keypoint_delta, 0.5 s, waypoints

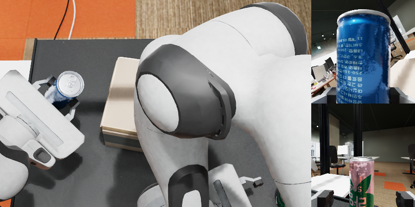R 223 912 292, 94 1 33, 33 1 -94, 75. L -190 809 488, 60 2 80, 69 48 -54, 52. Camera 1000, 0 87 50, 100 0 0

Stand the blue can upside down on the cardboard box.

R500500500501500496499500504 L614507523493471512483523507
